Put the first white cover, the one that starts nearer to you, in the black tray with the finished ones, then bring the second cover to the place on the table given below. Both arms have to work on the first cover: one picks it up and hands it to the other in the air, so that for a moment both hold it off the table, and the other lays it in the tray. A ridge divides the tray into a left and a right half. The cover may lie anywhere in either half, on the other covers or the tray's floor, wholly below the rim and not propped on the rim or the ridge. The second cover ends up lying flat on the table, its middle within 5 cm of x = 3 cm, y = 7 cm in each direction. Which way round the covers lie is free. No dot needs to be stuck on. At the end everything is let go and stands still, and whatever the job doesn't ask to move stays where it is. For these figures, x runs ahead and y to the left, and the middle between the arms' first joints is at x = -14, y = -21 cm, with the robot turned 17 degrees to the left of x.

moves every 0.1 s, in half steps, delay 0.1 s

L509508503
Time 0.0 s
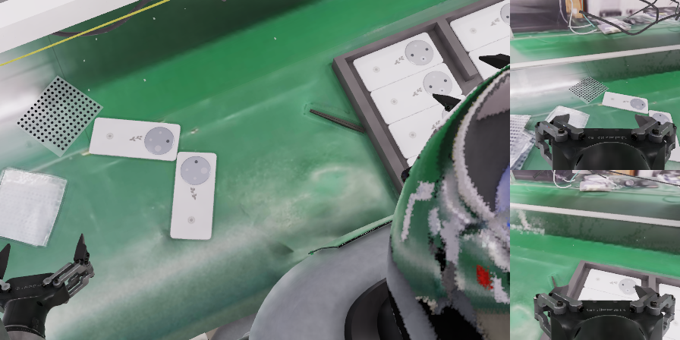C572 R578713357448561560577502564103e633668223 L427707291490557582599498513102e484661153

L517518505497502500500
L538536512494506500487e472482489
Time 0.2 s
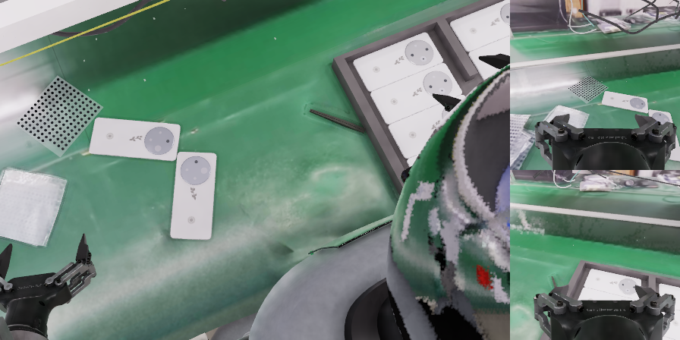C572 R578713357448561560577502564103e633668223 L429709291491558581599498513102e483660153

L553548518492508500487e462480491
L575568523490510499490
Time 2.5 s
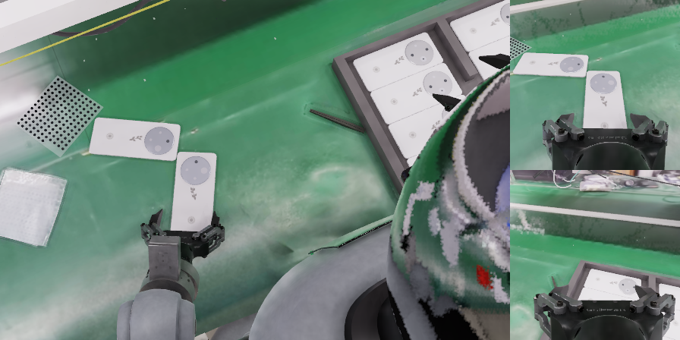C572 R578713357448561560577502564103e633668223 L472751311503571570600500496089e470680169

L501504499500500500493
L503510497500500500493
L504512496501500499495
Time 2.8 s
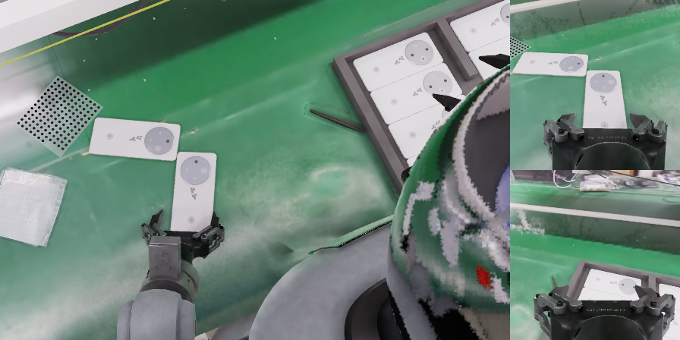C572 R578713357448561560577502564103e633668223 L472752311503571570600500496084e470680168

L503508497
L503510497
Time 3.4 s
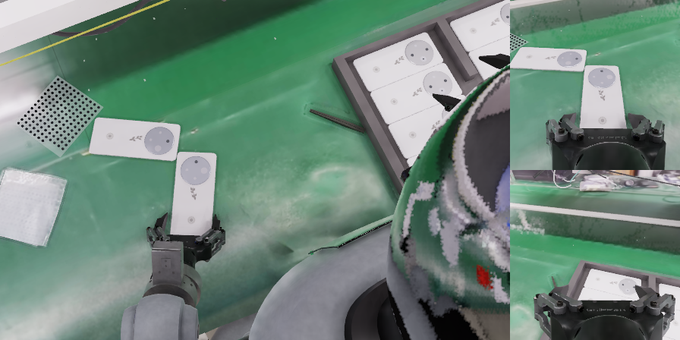C572 R578713357448561560577502564103e633668223 L473755310503571570600500496083e469679168

L501506501
L500508500
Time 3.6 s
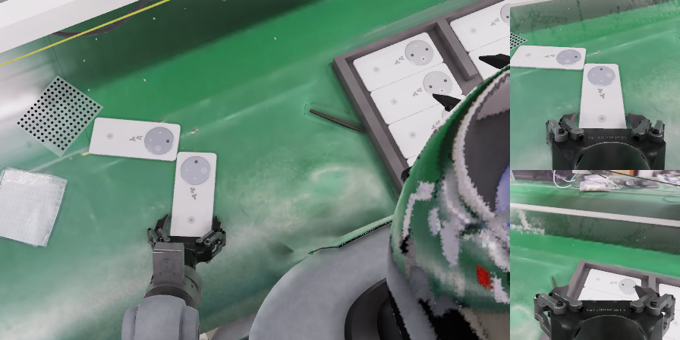C572 R578713357448561560577502564103e633668223 L473756310503571570600500496083e468679168

L501512499
L500514497
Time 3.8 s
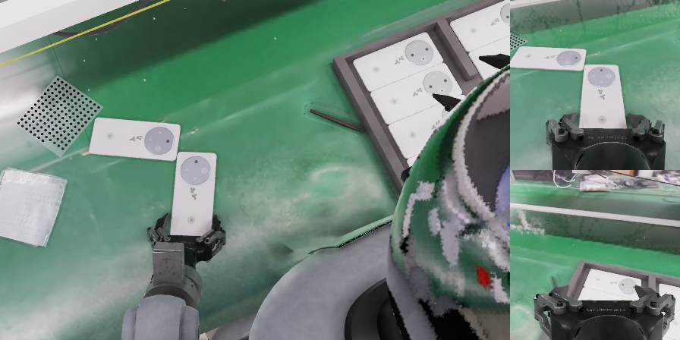C572 R578713357448561560577502564103e633668223 L473756311503570571600500496083e468680168

L500500500500500500500
L500500500
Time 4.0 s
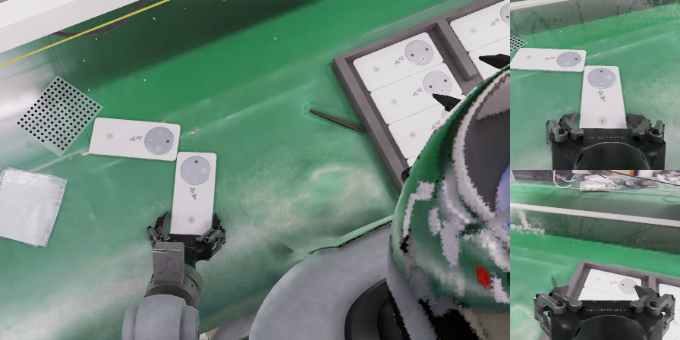C572 R578713357448561560577502564103e633668223 L473756311503570571600500496083e468680169

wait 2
L501500499
L501498499
L501498499500500500477
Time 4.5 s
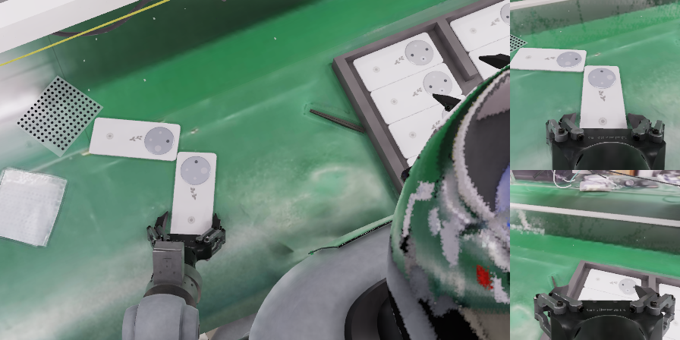C572 R578713357448561560577502564103e633668223 L473756311503570571600500496083e468680169

L500498500500500500477
L500498500500500500483
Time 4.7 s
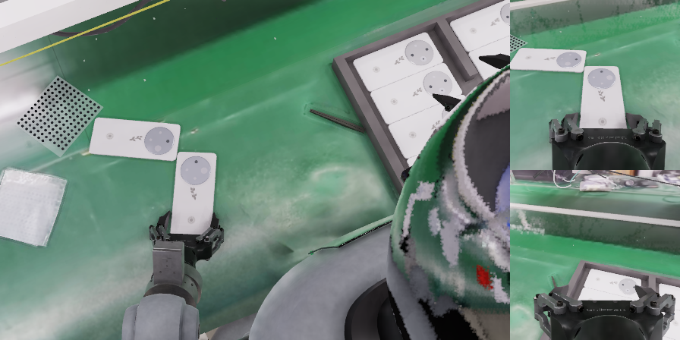C572 R578713357448561560577502564103e633668223 L473755311503570571600500495071e468680169

L500500497500500500489e490496499
L500500497500500500489e490496499
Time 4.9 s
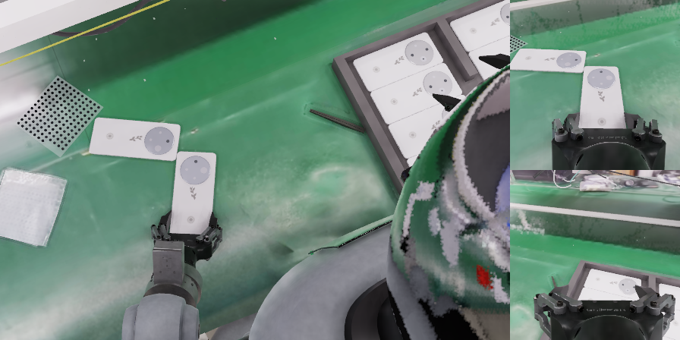C572 R578713357448561560577502564103e633668223 L473755311503570571600500496071e468680169

L500500500500500500489
hold
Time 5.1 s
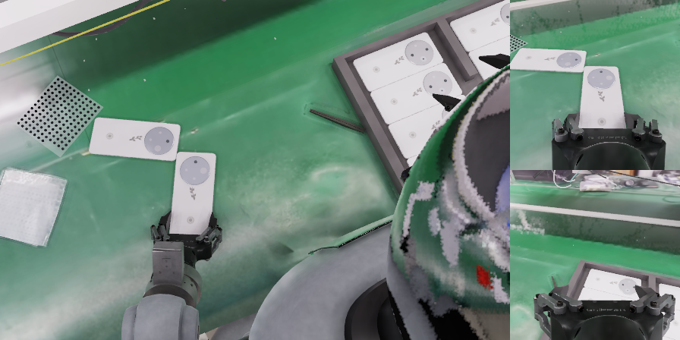C572 R578713357448561560577502564103e633668223 L473755311503570571600500496071e467680169

hold
R491502497500496500500 L501494501500504500490
R484504496500492500500 L503486503500508500490
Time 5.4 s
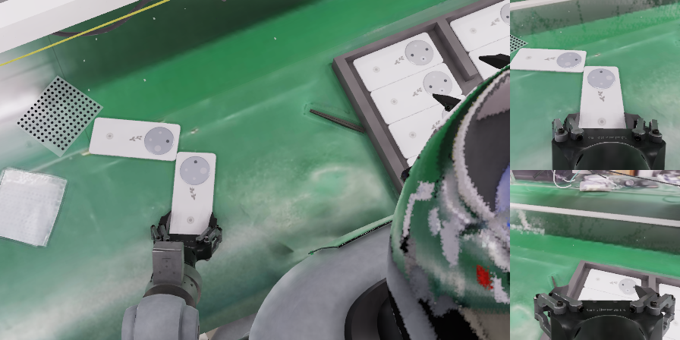C572 R578713357448561560576502565103e634668224 L473755311504570571600500495071e466679169

R469508492500482500500e543482528 L506472508500518500490
R456510488499476499500e556478543 L507460515503524500490
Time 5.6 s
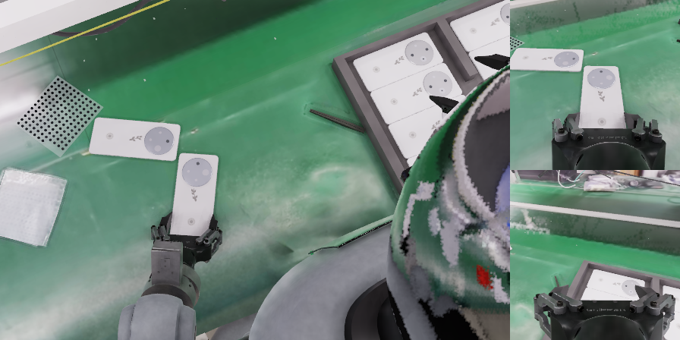C572 R574713356444560557572502569103e637666226 L474754310509571569599499489071e462679169

R442518482497468497486 L509452525504532501490
R428518480499460499486 L517454528503538500490e392486542
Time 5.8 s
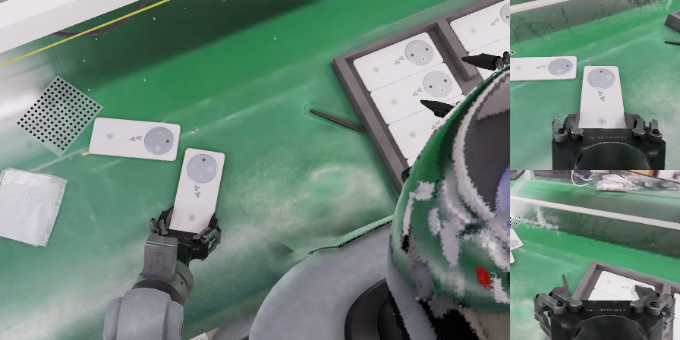C572 R569715354439562550564502577100e643665232 L475750312516571568597499478071e454677172

R426518481501458499490 L516456532504540501490e386486557
R426518481500460497500 L520464531501542501490
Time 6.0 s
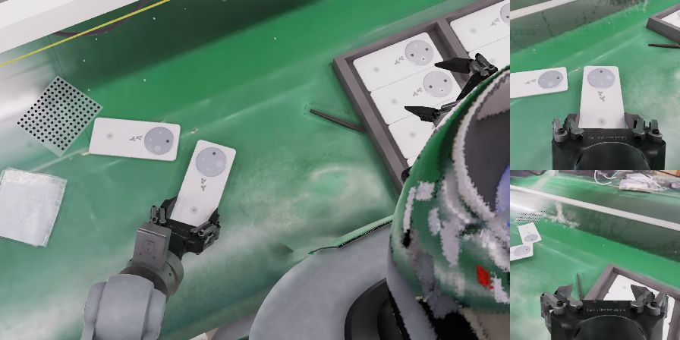C572 R561716352432562540552501586089e648665240 L477746315526570566593500463071e443676177

R426518481500460497500e551492608 L520472531501542501490
R426516481501458499500e545490617 L516476532501540501490
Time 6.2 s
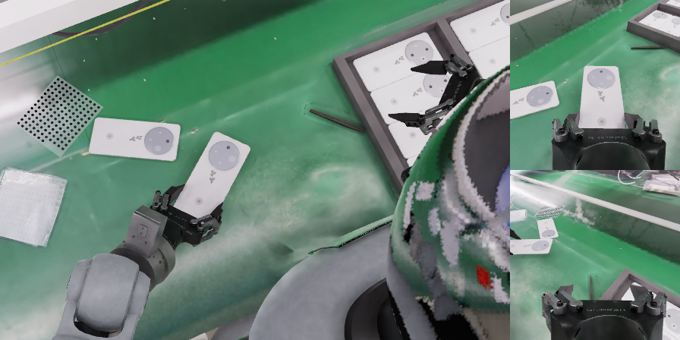C572 R553718350427562530539501592089e653665251 L480743317536570561586500449071e434675184

R428520480500458497500 L517478531501540501490
R426520481500460497500 L516478532503540500490
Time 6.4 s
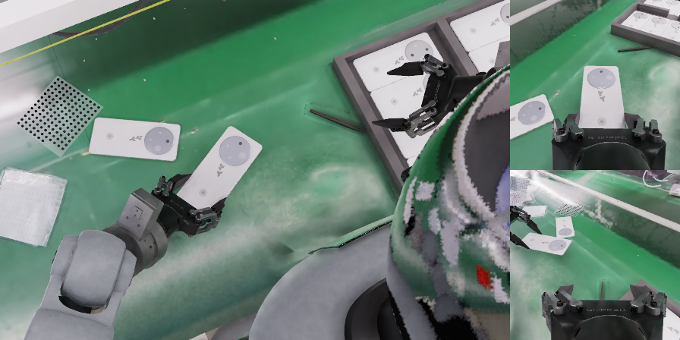C572 R545720347424563518524501597089e656664263 L483740320545570555578499437071e428675191

R425518483501460499500 L516482532501538501490
R423518481501458499500 L515484534501538501490e454498590
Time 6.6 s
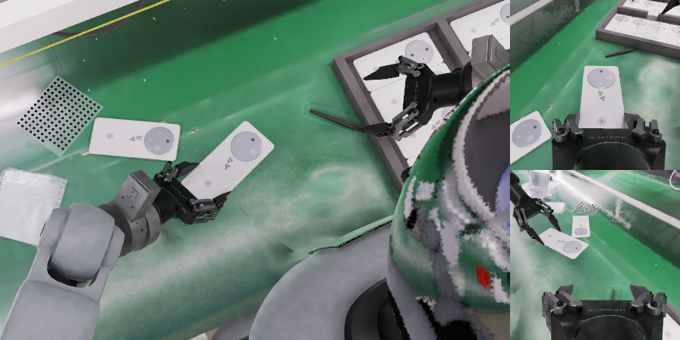C572 R537721345423563507510500600089e656666275 L485738323553570548568500426071e423675200

R418520481501458499500 L517482534501540501490e462498594
R412520481501460499500 L513486532501540501490
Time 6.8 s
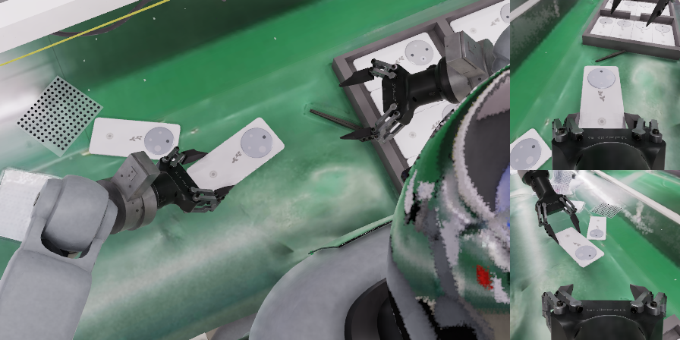C572 R529724343423563495494500600089e653669286 L487737325559571539556500417071e419676209

R415520481501466499500 L515486531501534499490
R419518483500472500500 L512490528500530500490
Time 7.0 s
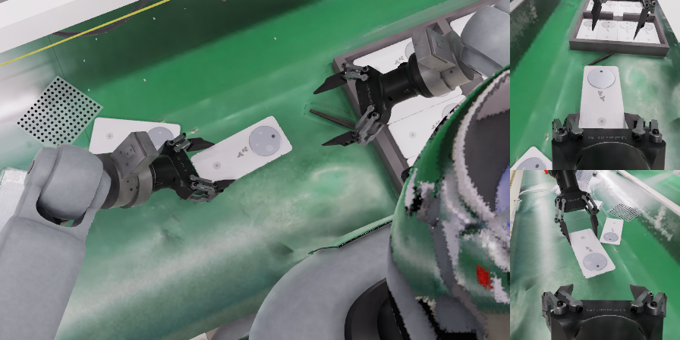C572 R520726340425564486481499598089e648674296 L490735328564570531544500410071e417676218

R436514485500480500500 L509492523501522501490
R450512491500486500500 L506492520501516501490
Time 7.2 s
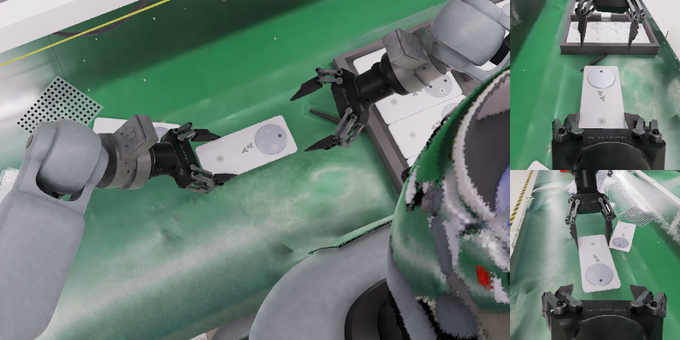C572 R514727339426564480473499596089e642678301 L491734331566570526536500407071e417677224

R467508493500492500500 L504496510500512500490
R479506496 L502494510501508499490
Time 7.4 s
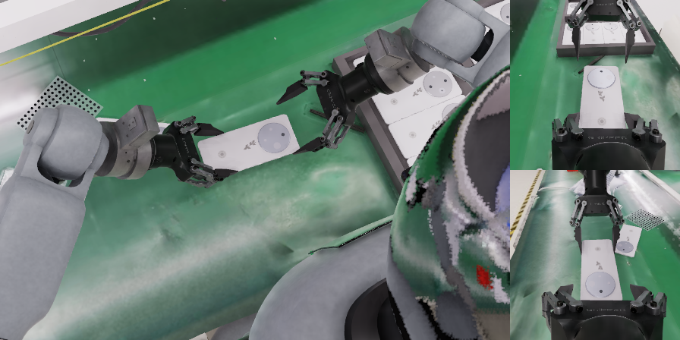C572 R510728338426564478470499595089e639680303 L492734331567570522532500405071e417677227

R491504497 L499498504
L500498503
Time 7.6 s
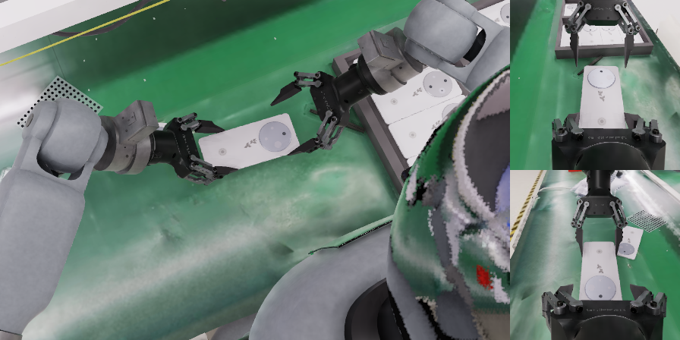C572 R509728337427564477470499595089e638681304 L491734332568570522530500405071e417677229

hold
hold
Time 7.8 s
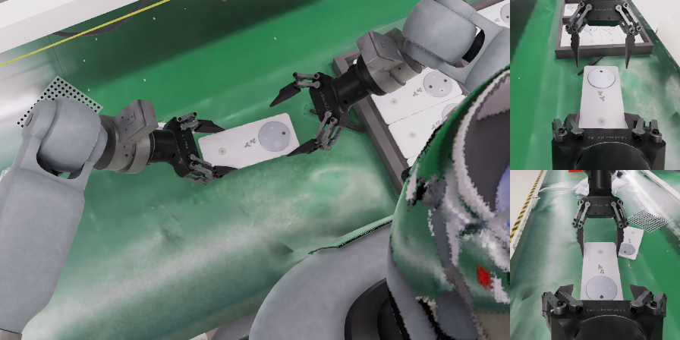C572 R509728337427564477470499595089e638681304 L491734332568570521530500405071e417677229

hold
hold
hold
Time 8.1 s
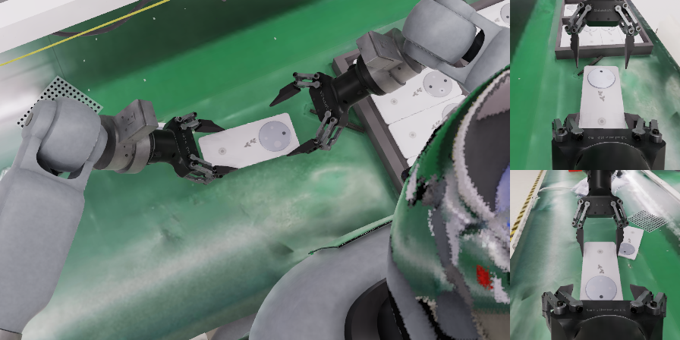C572 R509729337427564477470499595089e637681304 L491734332568570522530500405071e417677229

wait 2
R491508497
R483516495
R476520490
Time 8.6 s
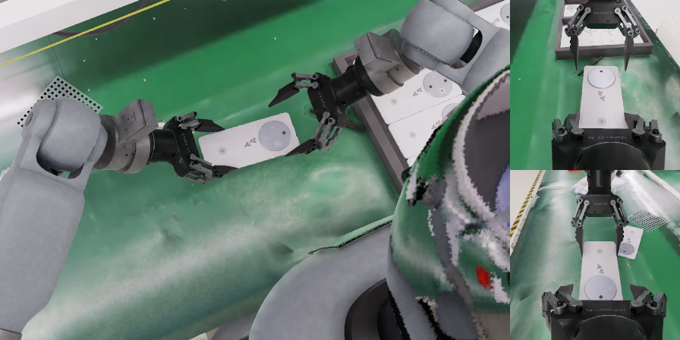C572 R507730337427564478470499595089e636682304 L491734332568570522530500405071e417677229

R474522492
R480518492
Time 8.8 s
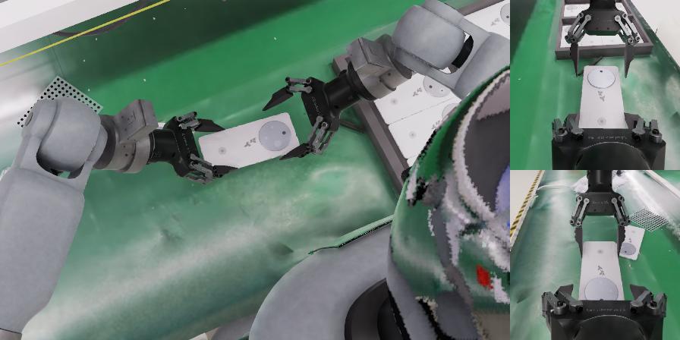C572 R504732336427564478470499595089e634684304 L491734332568570522530500405071e417677229

R486512495
R491506497
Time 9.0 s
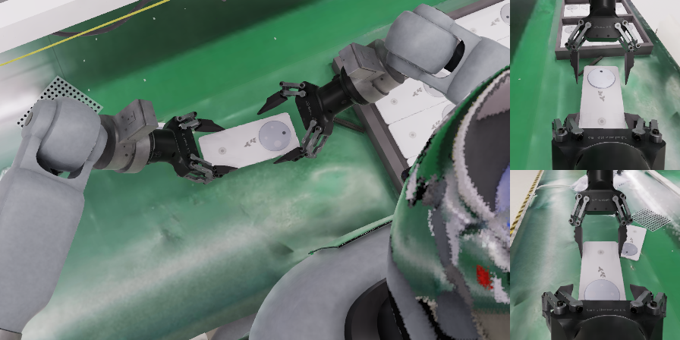C572 R503734336427564477470499595089e633685304 L491734332568570522530500405071e417677229

R496504499
R499502499499498501470
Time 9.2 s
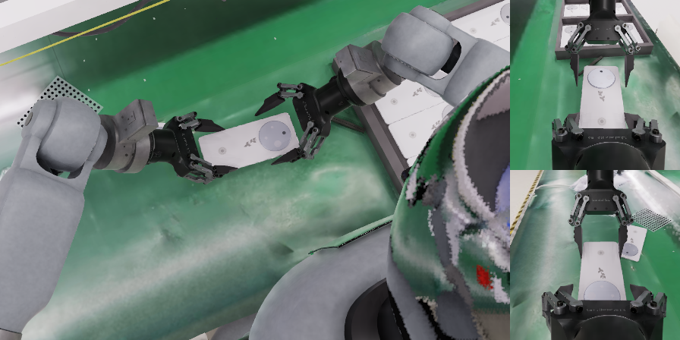C572 R503734335427564477470500595089e633685304 L491734332568570522530500405071e417677229

R500500500499498501470
R500500500500500500479
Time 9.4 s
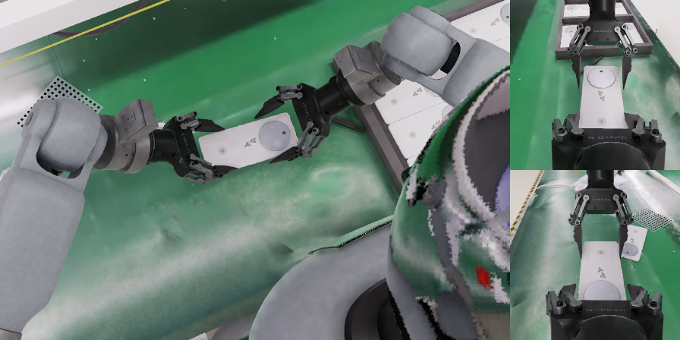C572 R502734336427564477470500595071e632685304 L491734332568570522530500405071e417677229

R499498499500500500490
R499498499500500500490
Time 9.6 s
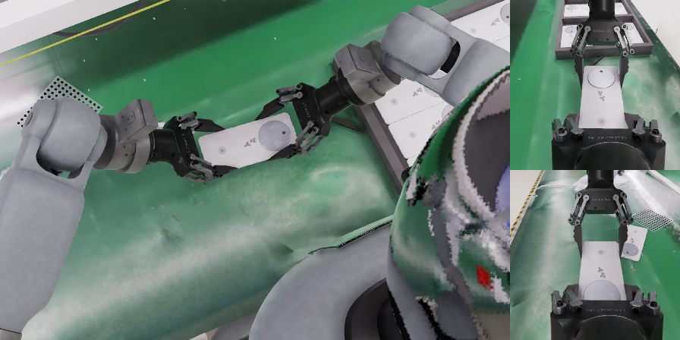C572 R503734336427564477470500595071e632685304 L491734332568570522530500405071e417677229

R500500500500500500490
L500500500500500500518
L500500500500500500518
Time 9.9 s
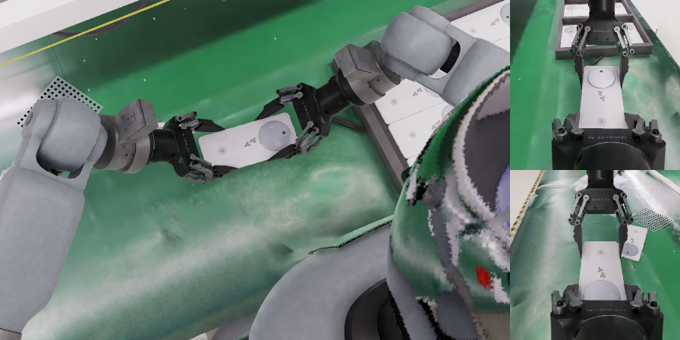C572 R502734336427564477470500595071e632685304 L491734332568570522530500405073e417677229

L496498499500500500514
L491496497500500500505
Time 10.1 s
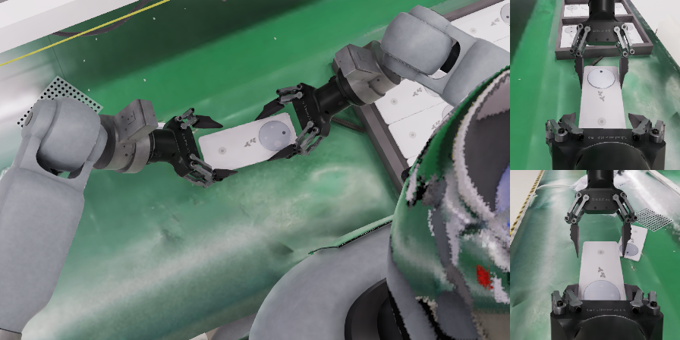C572 R503734336427564477470500595071e632685304 L492733332568570521530500405087e417677229

R507500501500502500490 L477494495
R514498503500506500490 L466492492
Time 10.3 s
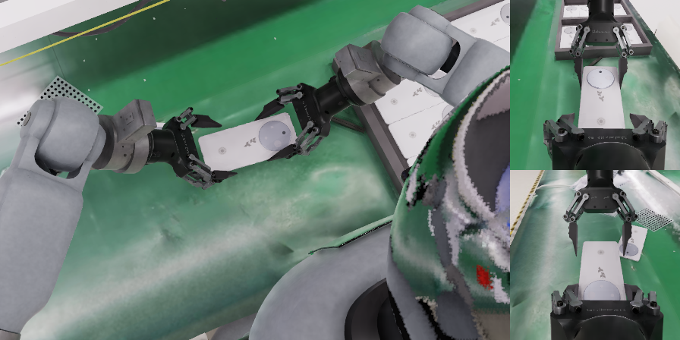C572 R503735336426564477470500595071e633685304 L490733331568570521529500404088e416676228

R531498508500512500490 L455488486499496501500
R544498509500518500490 L446486481
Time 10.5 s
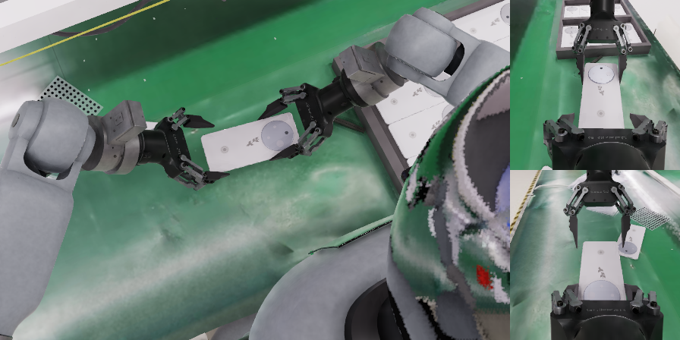C572 R505734336425564480474500597071e636684301 L486731330568570522531500405088e415674226

R567500515500526497490 L436484474500492500500
R582500516500532497490 L432482473501490499500
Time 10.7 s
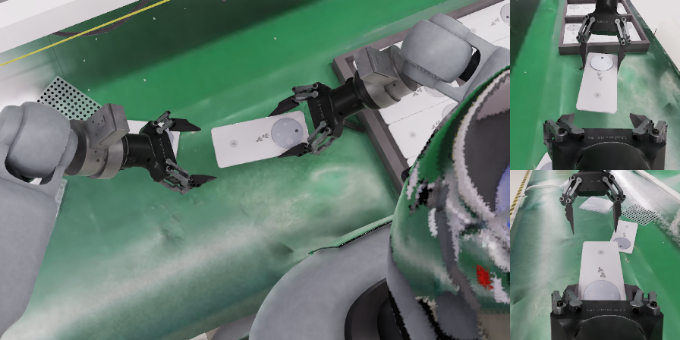C572 R511734338424564487483500599071e641681296 L480729328568569523533499405088e412671222

R601500520500540497490 L430486468503486500500
R611500518500542497490 L430486468503484500500
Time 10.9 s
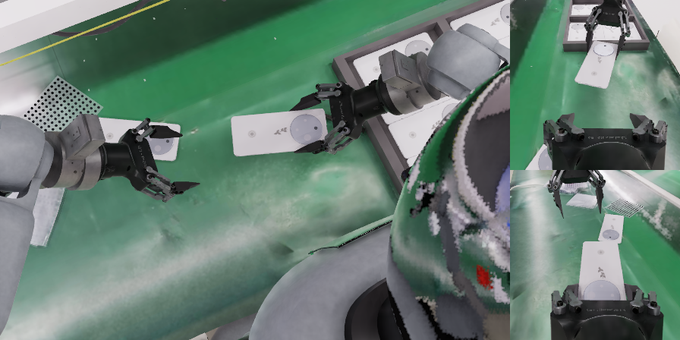C572 R521734341423564499498500600071e648676287 L472728325567569527537500407088e410666215

R613500518500542497490 L433488463501484499500
R612500520499544499490 L433488465501482499500
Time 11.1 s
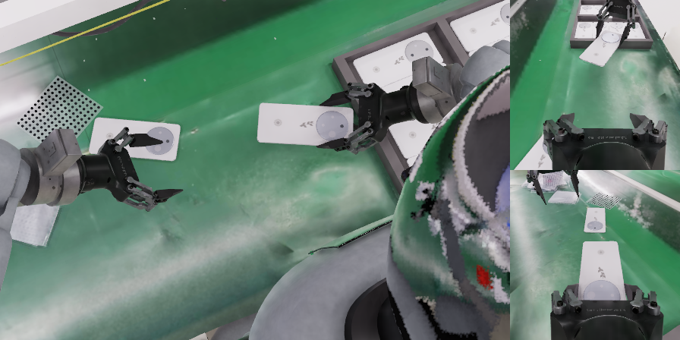C572 R532734344425565511514499599071e653670276 L466726321566568532543500410088e409661209

R612500520499544499490 L433490463501480499500
R612500520500544497490e511450391 L433490463501480499500
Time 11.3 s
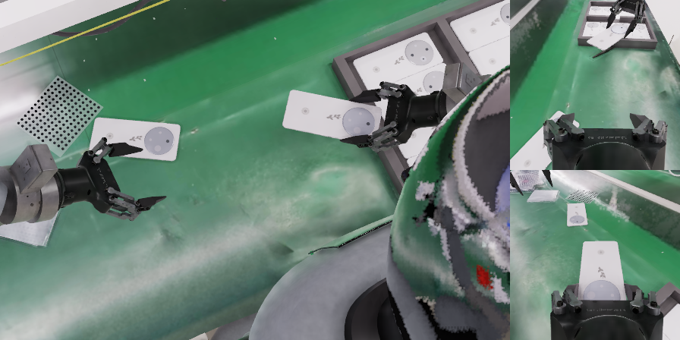C572 R543734346428565522530500596071e656665264 L459725318565567537550500413088e407654202

R612498523500544497490e499458395 L432492461500480500500
R612498520497544497490 L432492461500480500500
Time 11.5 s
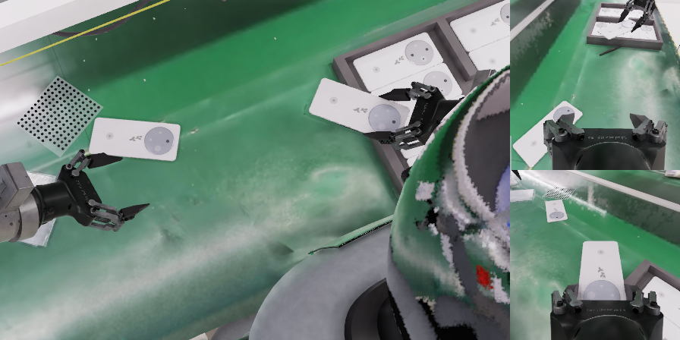C572 R555734349433566534545500590071e656661253 L452724314562566542556500417088e405644197

R613500524499546499490 L433492460501480499500
R612504525499546499490 L434494458501480499500
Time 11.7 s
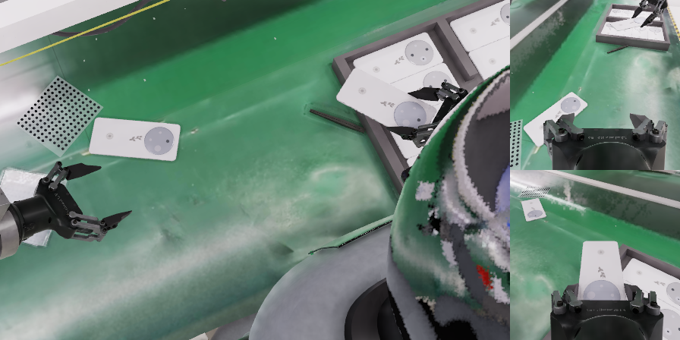C572 R566734351440567544559500581071e654658243 L445722310560564548563500422088e402627197

R591526519499536499490 L433498457499482501500
R572548515500526497490 L431504450496482501500
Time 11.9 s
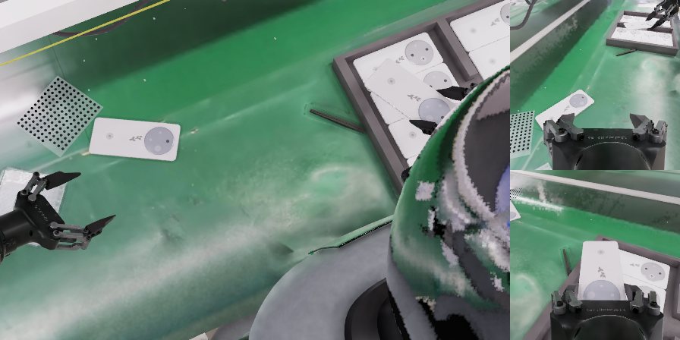C572 R576736354446567552569500572071e650658237 L438721307556563553568501426088e400608203

R544558507499516499490 L430502451499480499500
R520558503499508501490 L426498459500480500500
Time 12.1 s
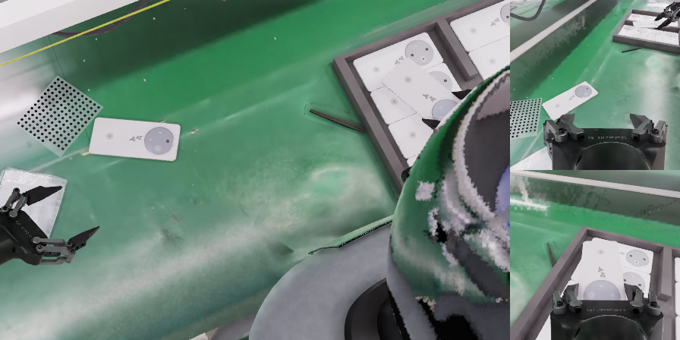C572 R581742354450567555574500567071e648660235 L432720302553563557573500432088e400599207

R506546503 L433496465501482501500
R504538501 L442496468501484501500
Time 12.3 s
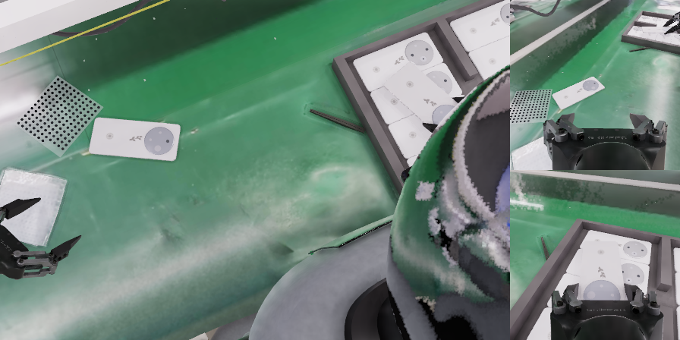C572 R582747355451567555575500566071e647661235 L425720299550562561577500437088e401594208

R501526501 L456496477500488500500
R503520500 L462498482499490501500
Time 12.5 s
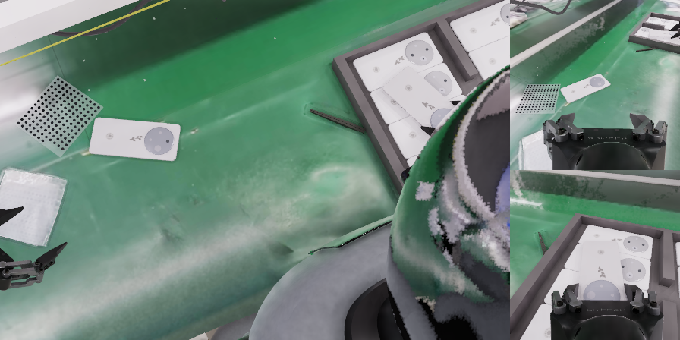C572 R582749355451567555575500566071e647663235 L421719296547562563580500441088e402592209

R503512500 L474496489499494501500e505498483
R500508500 L483498492e505504477
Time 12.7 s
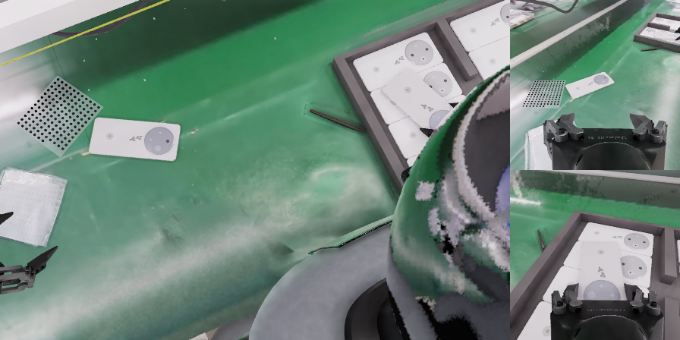C572 R582751355451567555575500566071e647663236 L418719295545562564582500443088e402591207

L493500499
L496502499
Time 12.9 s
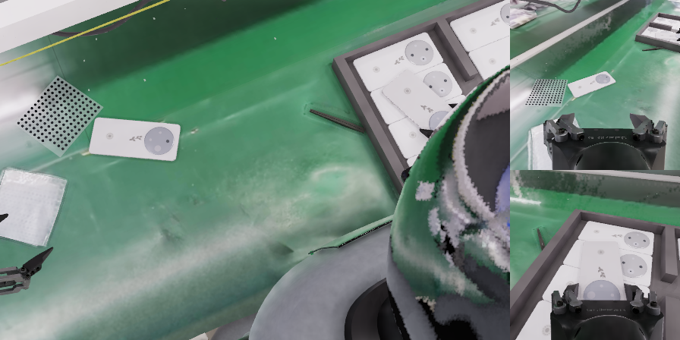C572 R581751355451567555575501566071e647663236 L418718295545562564582500443088e403592206

L496502499
L496502499
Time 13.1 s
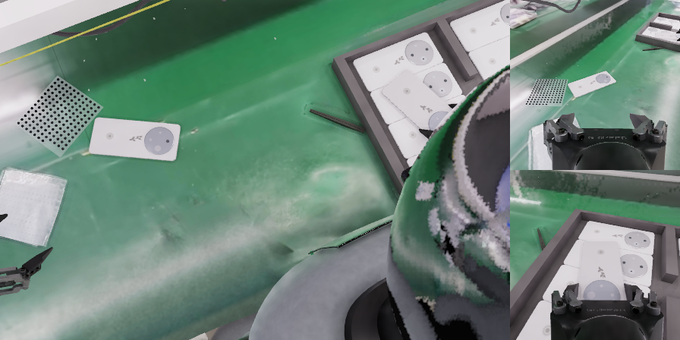C572 R581751355451567555575500566071e647663236 L418718295545562564582500443088e403592206

hold
hold
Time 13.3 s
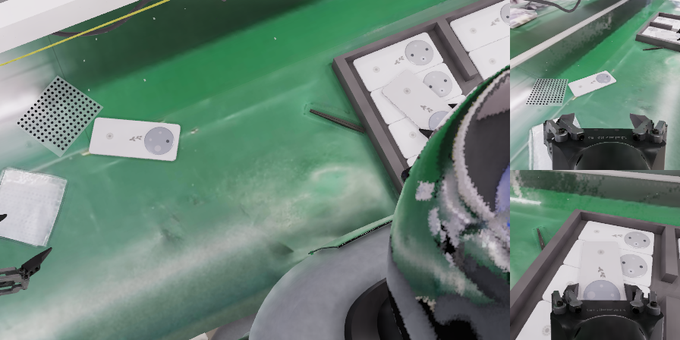C572 R582751355451567555575500566071e647663236 L417719295545562564582500443088e403592206

hold
hold
R501500501500500500519
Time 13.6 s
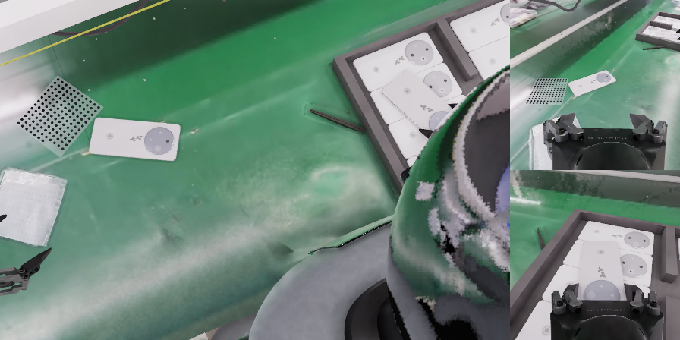C572 R582751355451567555575500566071e647663236 L417719295545562564582500443088e403592206

R501498501500500500519
R503492497500500500514
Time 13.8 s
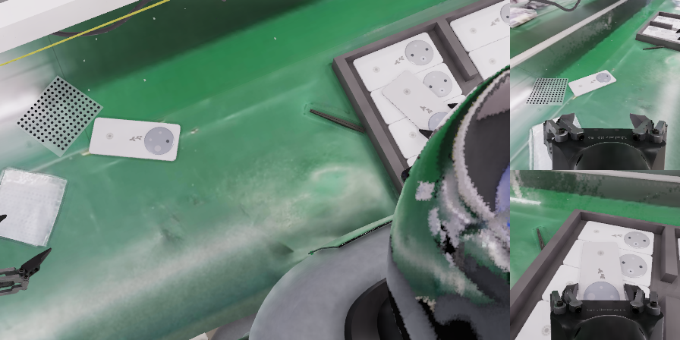C572 R582751355451567555575500566085e647663236 L417719295545562564582500443088e403592206

R506486494
R511468486
